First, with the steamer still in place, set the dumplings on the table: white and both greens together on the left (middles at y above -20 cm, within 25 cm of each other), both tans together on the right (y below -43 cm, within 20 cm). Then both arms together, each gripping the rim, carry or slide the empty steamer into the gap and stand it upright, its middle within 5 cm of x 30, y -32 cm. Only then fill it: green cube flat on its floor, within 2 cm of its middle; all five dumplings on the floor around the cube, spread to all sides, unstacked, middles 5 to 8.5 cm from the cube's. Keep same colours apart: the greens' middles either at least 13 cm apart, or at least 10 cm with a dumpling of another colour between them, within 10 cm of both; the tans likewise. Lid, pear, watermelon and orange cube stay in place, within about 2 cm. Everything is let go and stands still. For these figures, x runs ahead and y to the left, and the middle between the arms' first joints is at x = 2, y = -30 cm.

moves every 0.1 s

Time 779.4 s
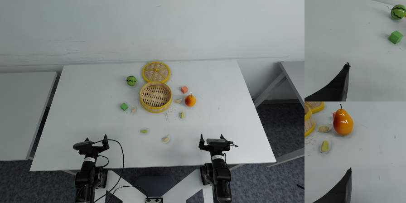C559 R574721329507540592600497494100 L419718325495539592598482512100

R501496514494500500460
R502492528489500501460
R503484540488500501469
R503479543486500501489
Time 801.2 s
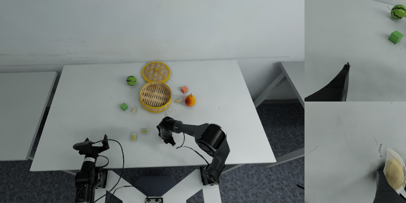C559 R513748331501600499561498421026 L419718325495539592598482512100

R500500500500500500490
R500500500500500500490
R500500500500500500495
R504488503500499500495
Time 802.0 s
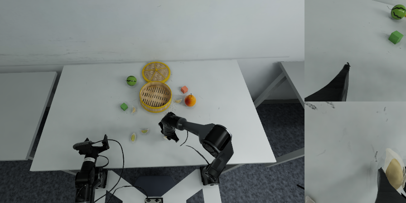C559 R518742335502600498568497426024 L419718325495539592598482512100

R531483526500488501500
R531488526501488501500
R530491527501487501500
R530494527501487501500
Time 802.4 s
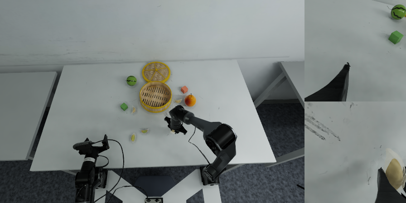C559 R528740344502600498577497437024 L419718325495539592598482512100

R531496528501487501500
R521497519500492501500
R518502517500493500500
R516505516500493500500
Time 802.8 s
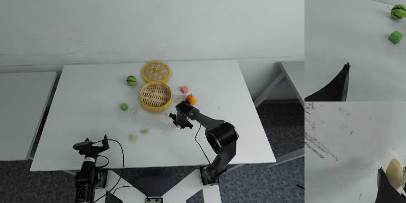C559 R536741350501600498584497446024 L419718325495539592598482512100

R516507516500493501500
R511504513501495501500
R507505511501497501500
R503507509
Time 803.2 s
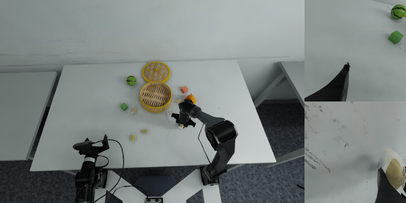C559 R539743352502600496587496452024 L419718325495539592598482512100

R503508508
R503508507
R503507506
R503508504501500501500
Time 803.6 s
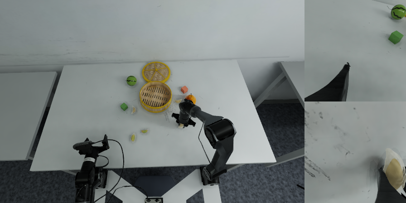C559 R540746354502600497588497452024 L419718325495539592598482512100

R503508504
R503507503
R503504503
R502501502
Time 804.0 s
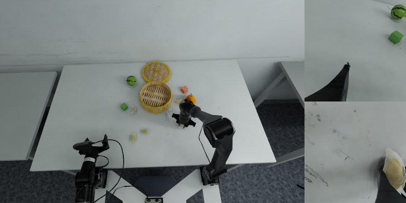C559 R540748354501600497588498453024 L419718325495539592598482512100

R502500502
hold
hold
hold
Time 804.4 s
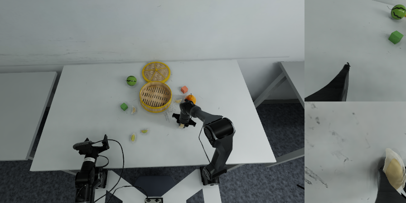C559 R541748355501600497588498453024 L419718325495539592598482512100

hold
hold
hold
hold
R499500499500500500530 L499496514494500500460
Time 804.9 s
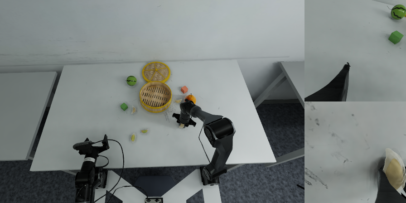C559 R541748355501600498588498452030 L419719326495541591598482513093

R499500500500500500530 L499492528489500500460
R499499500500500500518 L499485539487500499468
R499499500 L499480542485500499487
L499481541481500499500
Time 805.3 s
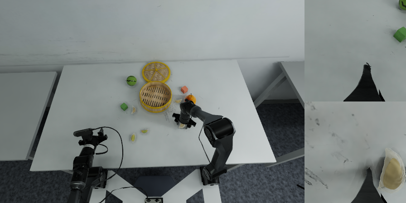C559 R541748355501600498588498452053 L418715336496556583597484516055

R499490500 L509491527483504505500
R499482500 L518502513485509510500
R499474502502498500500 L522510503487512514500
R498469504503496500500 L522510501488513516500
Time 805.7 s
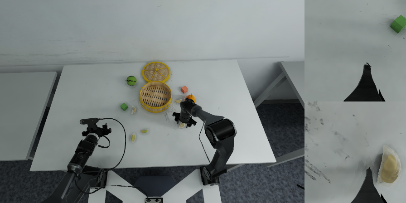C559 R541744355501600498588499453053 L424715341498569572600496507054

R497468507504494500500 L523509501489514516500
R497469509504493500500 L523508502489514515500
R497471511505492499500 L524508502489514514500
R497472514505492499500 L524508502489515514500
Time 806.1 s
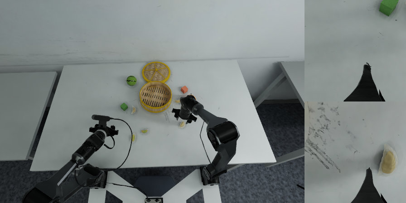C559 R539736359500600502591501457053 L433719342498578563599511489054

R496475517505491498500 L525509501488516514500
R495477519505491498500 L525509501488518514500
R494480521505491498500 L526509501488518513500
R494485522505491498500 L526510500488518511500
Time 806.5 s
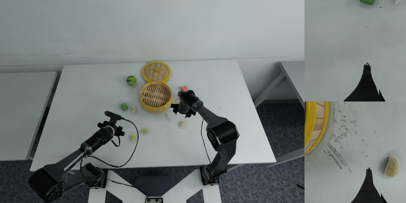C559 R537729365499600508594504465053 L441722343497585552592523468054

R493489523504492497500 L526511499488518510500
R493491523504492497500 L527510499488519510500
R493493524504492497500 L527510499488519510500
R493494524504491497500 L527510499488519509500
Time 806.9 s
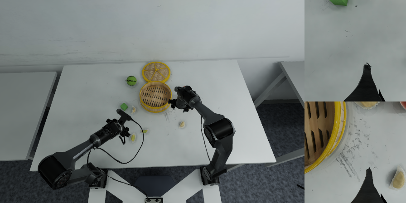C559 R534727373499599513596504472053 L450725343498591541580527446054

R493496525504491497500 L527511498488520508500
R493496525504491497500 L527511498487520508500
R492497525504492497500 L527510498487521507500
R492497525504492497500 L527510498487521507500
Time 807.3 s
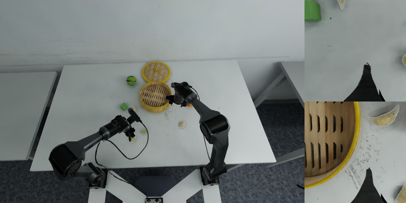C559 R531727382499599517598504480053 L458729344498595530563524426054

R492497525504492496500 L528510497488521506500
R493498525505492496500 L528511497488521505500
R493498525505492496500 L528510497488521504500
R492498526505492497500 L527510497487521504500
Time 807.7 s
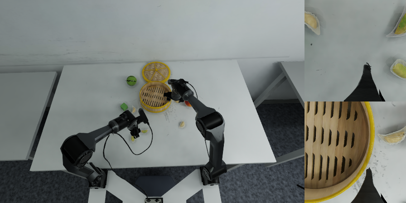C559 R528728390500598521599503488053 L467732344499598518543517411054

R495497518503494497500 L519507496491515503500
R495498516503494497500 L517506496491514502500
R496498515503495497500 L516506496492512502500
R496498515503495497500 L517506497492513502500
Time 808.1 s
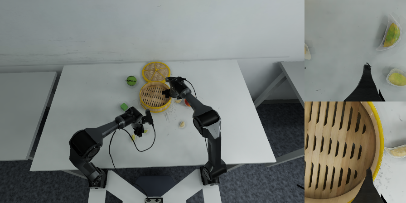C559 R527729395500597524600502493053 L473734345499599510528510405054

R497498510502496498500 L512504496494509501500
R498499508502496498500 L510504496494508501500
R498500507502496498500 L509503496494507501500
R498500508502497498500 L510504497494507501500
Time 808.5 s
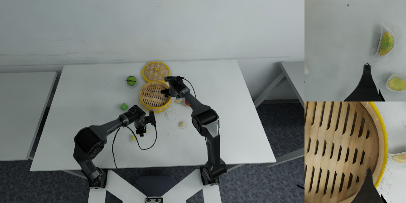C559 R526730397500597525600501496053 L476736345499600506519506402054

R498500509503497498500 L510503496495508500500
R498499510503497498500 L510503496495507500500
R497499510504496498500 L510503496495507500500
R497498509504497499500 L507502496496505501500
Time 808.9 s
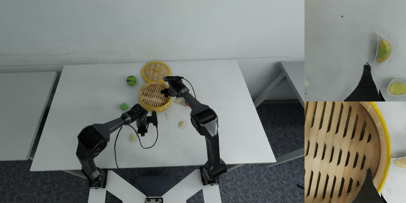C559 R525731399501597525600500498053 L479737345499600502512502401054

R498497507503497499500 L504502496497503501500
R498496505503498499500 L502501496497502500500
R499495504502498499500 L502500496
R499495504 L502500497
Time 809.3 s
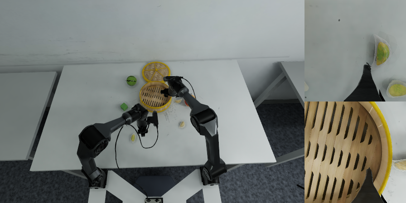C559 R525731400501597526600500499053 L480737344499600501510501400054

R499495504 L501500497
R499496503 L501500498
R499498501
hold
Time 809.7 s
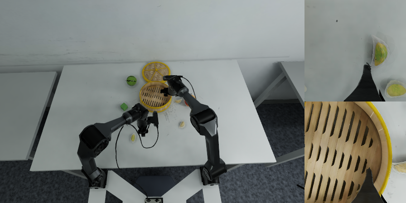C559 R525730401501596528600499500053 L480737344499600499510499400054

hold
hold
L500509501
L500517501
L500521502
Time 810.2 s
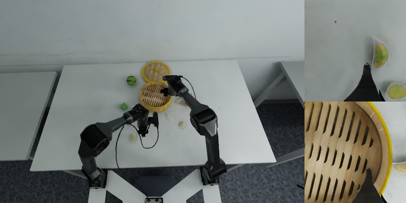C559 R525730401501596528600499500053 L480739344499600499510499400054

L499521501
L499518501
L499515501
L499513500
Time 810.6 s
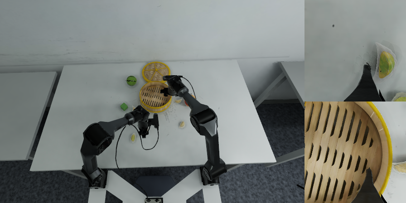C559 R525730401501596528600499500053 L481744344499600499509499400054

L499512500
L498512500
L498512500
L498509500
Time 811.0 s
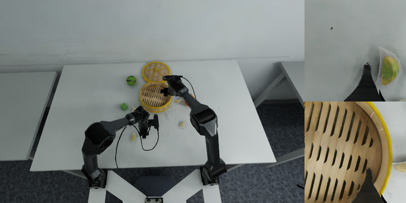C559 R525730401501596528600499500053 L481747344499600499509499400054

L498506500
L498504500
L498504499
L498503499
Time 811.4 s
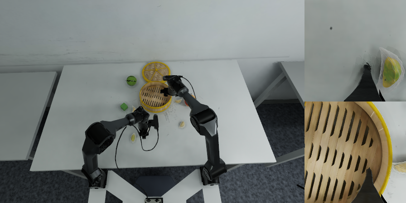C559 R525730400501596528600499500053 L480748344499600499509499400054

hold
hold
hold
hold
L500499500500500500495
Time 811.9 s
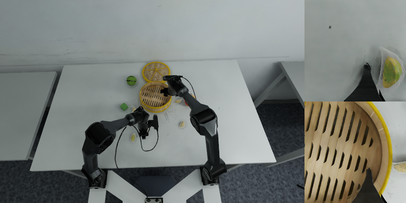C559 R525730400501596528600499500053 L480749344499600499509499400053

L500499500500500500495
L500499500500500500490
L500499500500500500490
L500499500500500500490
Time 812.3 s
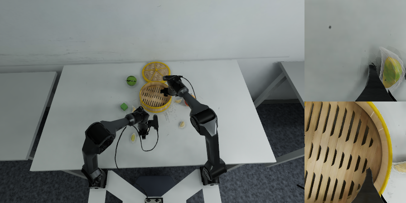C559 R525730400501596528600499500053 L480749344499600499509499400041

L500499500500500500490
L500499500500500500490
L500500500500500500490
L500499500500500500490
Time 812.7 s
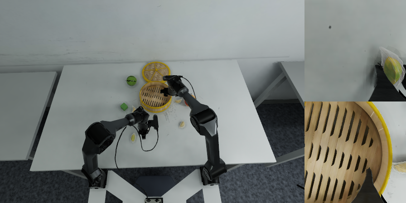C559 R525730400501596528600499500053 L480749344499600499509499400026

L500499500500500500490
L500500500500500500490
L501500501501500500490
L501500501501500500491
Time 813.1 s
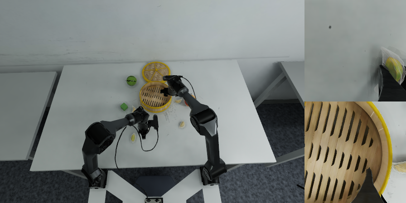C559 R525730400501596528600499500053 L480749344499600499509499400017

L500500500500500500495
L497487502500498500495
L494475504500497500495
L488471509500489500505
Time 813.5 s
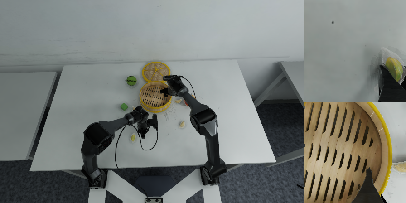C559 R525730400501596528600499500053 L479745345499600499511499401017

L483473513501483500500
L478481516501478500500
L475486517501477500500
L473491519501476500500
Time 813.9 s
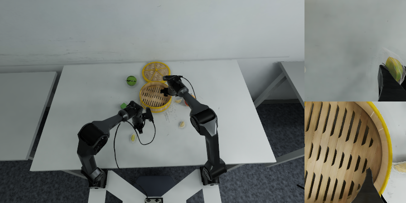C559 R525730400501596528600499500053 L471740349499600499534499406017

L473493520501476500500
L473497519501477500500
L473499519501477500500
L476504517501478500500
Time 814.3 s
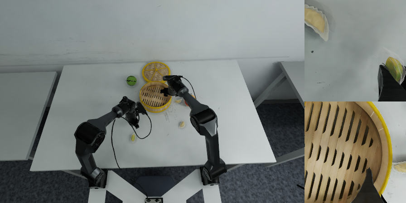C559 R525730400501596528600499500053 L462740355499600499557499418017

L480508515501480500500
L484510511500484500500
L490513507500489500500
L494515504500494501500
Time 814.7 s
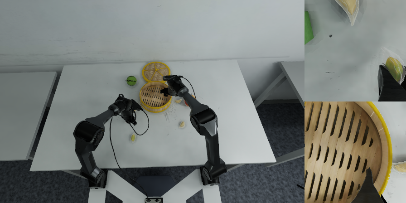C559 R525730400501596528600499500053 L457742358499600499570500428017

L497514502500496500500
L497513502
L497512502
L497512502500498500500
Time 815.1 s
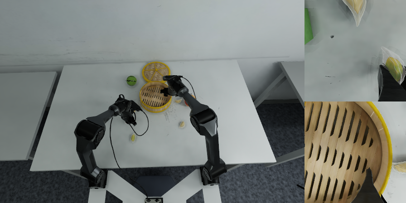C559 R525730400501596528600499500053 L456745359499600499571500430017

L498512501
L498510501499498500500
L499507500
L499504500
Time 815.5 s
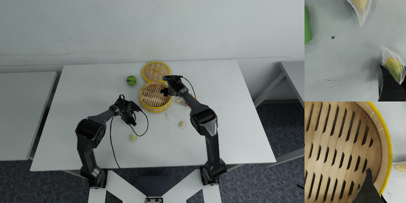C559 R525730400501596528600499500053 L456747359499600499572500430017

L500503500
L500503500
L501503500
L500502500
hold
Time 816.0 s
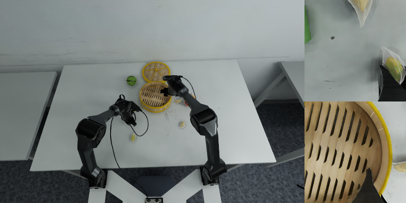C559 R525730400501596528600499500053 L456748359499600498572499431017

hold
hold
L500500500500500501531
L500500500500500501531
L500500500500500500520
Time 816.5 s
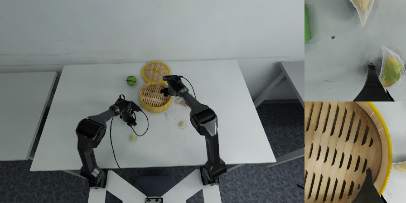C559 R525730400501596528600499500053 L456748359499600498573499432046

hold
L500484501501499500500
L501470502502497500500
L503458508505491500500
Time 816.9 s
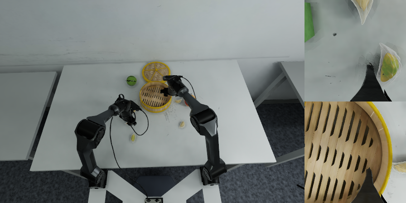C559 R525730400501596528600499500053 L456744360500600499575499434048

L505452513507486500500
L507456521508483500500
L510460526508483499500
L512468532508483499500
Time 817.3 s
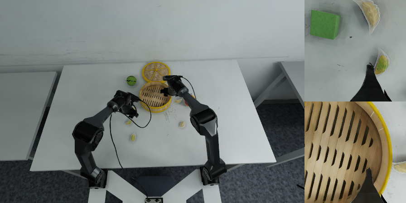C559 R525730400501596528600499500053 L458731367500600507586503449048

L514475536508482499500
L515485538508482499500
L515490540507482499500
L515493541507483498500
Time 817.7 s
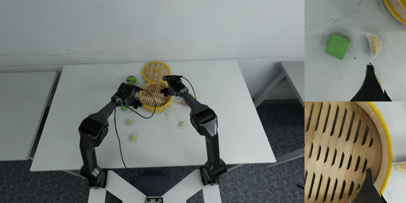C559 R525730400501596528600499500053 L463727380500599515595505468048

L515495541508483497500
L510496527506488498500
L510496524505489499500
L510496524505490498500
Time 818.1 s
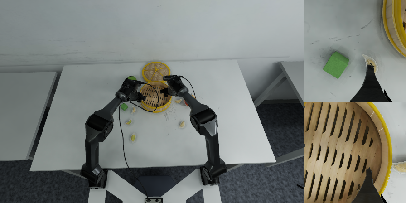C559 R525730400501596528600499500053 L467728389500598521599504483048

L510496525505490498500
L507497518504493499500
L505498514504494499500
L505499512504495499500
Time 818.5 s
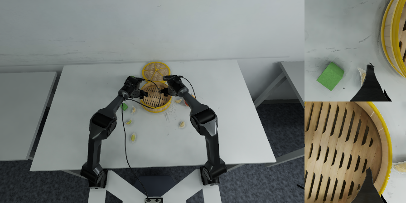C559 R525730400501596528600499500053 L469729395500597523600502493048

L505500512504495499500
L506499513504496499500
L506498513504496499500
L506497512504497499500
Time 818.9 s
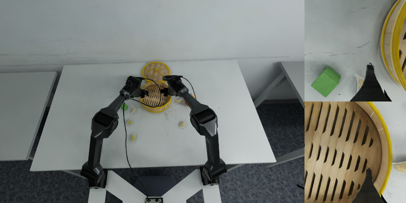C559 R525730400501596528600499500053 L470731398499597525600501498048

L505497511504497499500
L505497510504497499500
L504496508504498500500
L503495506504499500500
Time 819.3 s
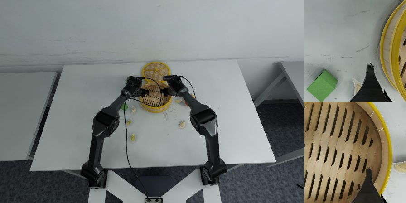C559 R525730400501596528600499500053 L470732400499597526600501502048

L503494505503500500500
L503493505503501500500
L502494504
L502494503
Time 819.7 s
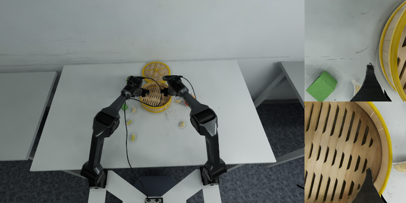C559 R525730400501596528600499500053 L470731400499596527600501502048

L502494503
L502495502
L501496502
L500498501
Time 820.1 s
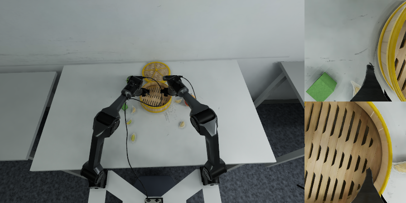C559 R525730400501596528600499500053 L471731401499596528600501501048

L500498501
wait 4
R501507506500500500495 L501507504501500500500
R502513511500500500495 L501513507502500500500
R502515513 L502517508503500500500
R503510511 L500517505
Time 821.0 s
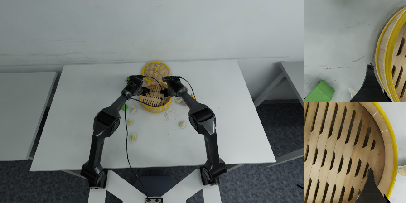C559 R525735402502597526600498501049 L472731404500594533600500500048

R502507510 L499519502
R501506509 L500519501
R500507509 L499519501499499501500
R501507509 L499518501
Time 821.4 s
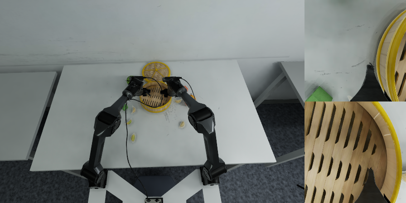C559 R525737403502597526600498501049 L472735405500594534600500500048

R501507508 L499516502
R501507508 L499517501499499500500
R501506508 L499517501
R501504507 L499514500
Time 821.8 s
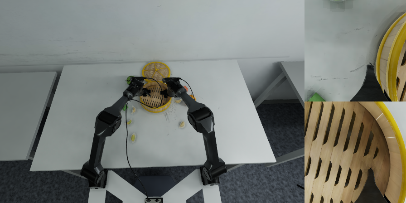C559 R525740404502597526600498501049 L473737406500594535600500500048

R502501506 L498512498
R501499505 L497510497
R501498505 L497509497
R501498505 L497509497
R501498505 L497509497
R501498504 L497508497
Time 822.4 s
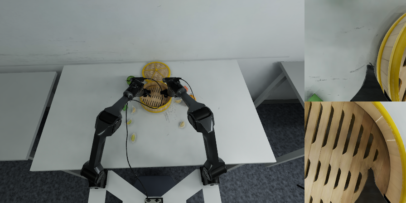C559 R525740405501596527600498501049 L473738406500594534600500501048

R501499503 L498506498
L499503499
hold
hold
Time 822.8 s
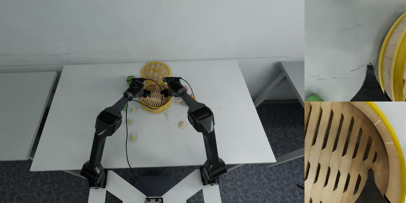C559 R525740406501596527600499501049 L472740405499594533600500501048

hold
R500500499500500500494 L500500500501500500494
R500500500500500500494 L500499500501500500494
R500500500500500500488 L500499500500500500488
R500500499500500500488 L500497501500500500488
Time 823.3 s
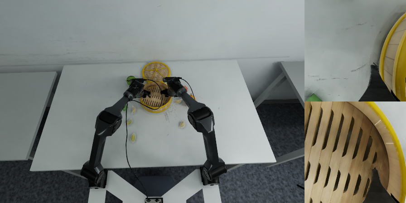C559 R525740406501596528600499501036 L472740405499594533600500501036

R500500499500500500488 L500496501500500500488
R500500499500500500488 L501497501500500500488
R500500499500500500488 L500498500500500500488
R500500499500501500488 L500499500500500500488
